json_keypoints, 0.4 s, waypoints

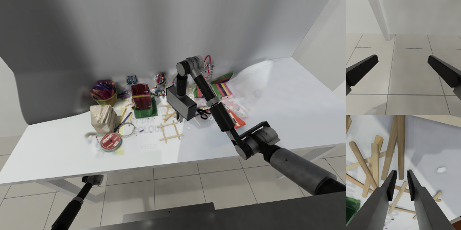R 598 -95 13, 1 0 -100, -85 -52 -1, 17. L 654 411 -385, 75 0 -66, 0 -100 1, 82. Base. Head -7 50. Camera 143 -9 611, 63 -7 -77, -12 -99 0
{"right": {"points": [597.1, -95.8, 132.7, 613.6, -85.7, 12.8, 582.1, -105.1, 12.5]}, "left": {"points": [563.9, 411.3, -305.6, 654.4, 359.9, -384.2, 653.9, 461.9, -385.3]}, "base": [0.0, 0.0, 0.000], "head": [-0.121, 0.871]}

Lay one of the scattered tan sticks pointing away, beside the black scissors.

{"right": {"points": [597.9, -95.3, 131.7, 607.4, -89.4, 11.8, 590.3, -99.9, 11.6]}, "left": {"points": [563.8, 411.3, -305.5, 654.3, 360.0, -384.2, 653.6, 462.0, -385.3]}, "base": [-0.1, -0.2, 0.000]}
